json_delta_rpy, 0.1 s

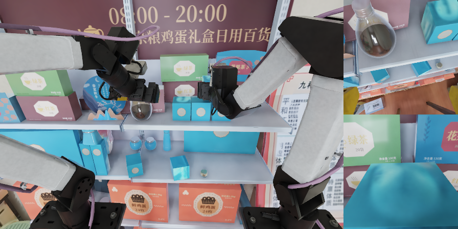R 419 -122 442, 100 -1 -9, -1 -100 1, 69. L 276 139 454, 71 -16 -69, -20 -98 2, 93. Camera -246 0 670, 88 6 -47, 5 -100 -2

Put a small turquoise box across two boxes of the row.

{"right": {"position": {"x": -0.4, "y": 0.5, "z": 0.4}, "grip": 0.31}, "left": {"position": {"x": -0.1, "y": -14.6, "z": -26.4}, "rotation": {"roll": 0.3, "pitch": 0.1, "yaw": 2.1}, "grip": 1.00}}
